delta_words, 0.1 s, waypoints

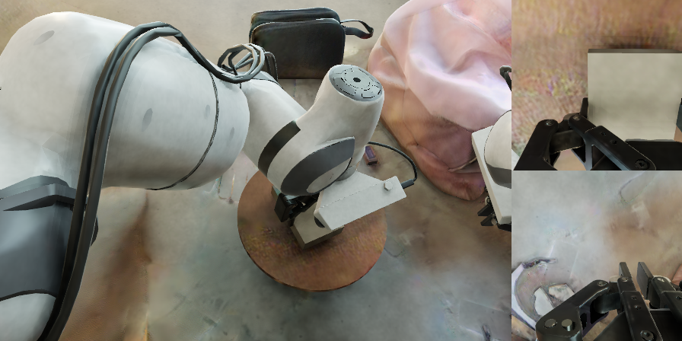R 433 639 318, -2 100 1, -2 -1 100, 14. L 142 721 355, -1 100 -3, -90 -2 -43, 83. Camera 859, 5 85 53, 100 -6 0

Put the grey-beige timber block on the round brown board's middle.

R right 1 near 1 tipaway 0 close 1 L right 11 up 2 away 13 tipaway 2 ccw 2 tipright 1 close 41
